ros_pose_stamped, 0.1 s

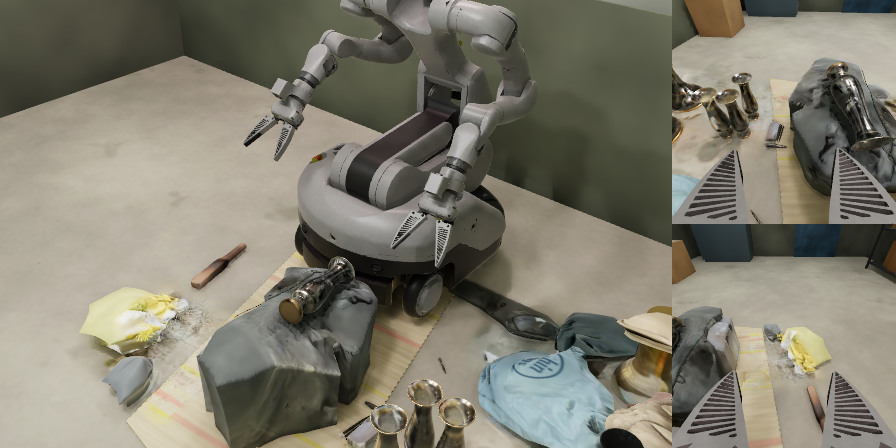R 354 -277 476, 80 -1 -61, -2 -100 0, 119. L 366 302 383, 73 6 -68, 10 -100 1, 119. Camera 1588 1107 1470, -62 -55 -56, -66 75 0
right_pose: {position: {x: 0.3542, y: -0.2766, z: 0.4760}, orientation: {x: 0.896, y: -0.008, z: 0.444, w: 0.004}}
right_gripper: {position: 0.1191}
left_pose: {position: {x: 0.3656, y: 0.3016, z: 0.3835}, orientation: {x: -0.916, y: -0.046, z: -0.398, w: 0.015}}
left_gripper: {position: 0.1186}

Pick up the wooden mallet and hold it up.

left_pose: {position: {x: 0.3743, y: 0.3291, z: 0.3232}, orientation: {x: -0.927, y: -0.086, z: -0.364, w: 0.021}}
